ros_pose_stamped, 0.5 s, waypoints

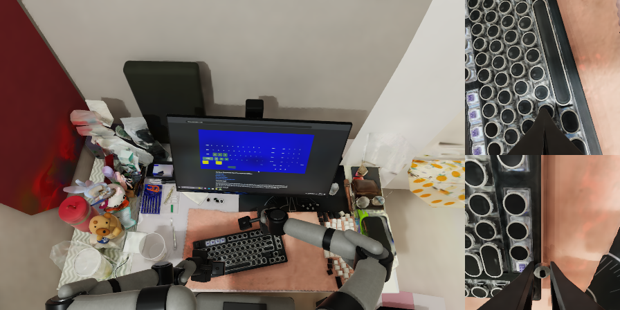R 394 -72 43, 0 1 -100, 97 23 0, 15. L 247 114 47, 22 -58 -79, -96 1 -27, 0. Camera 33 25 1241, 49 3 -87, 4 -100 -2
right_pose: {position: {x: 0.3938, y: -0.0723, z: 0.0431}, orientation: {x: -0.621, y: -0.784, z: -0.001, w: 0.004}}
right_gripper: {position: 0.0147}
left_pose: {position: {x: 0.2468, y: 0.1140, z: 0.0473}, orientation: {x: 0.636, y: -0.699, z: 0.303, w: 0.122}}
left_gripper: {position: 0.0000}

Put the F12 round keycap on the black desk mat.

right_pose: {position: {x: 0.3968, y: -0.0742, z: 0.0592}, orientation: {x: -0.621, y: -0.784, z: -0.001, w: 0.004}}
right_gripper: {position: 0.0077}
left_pose: {position: {x: 0.2439, y: 0.1150, z: 0.0415}, orientation: {x: 0.638, y: -0.699, z: 0.297, w: 0.124}}
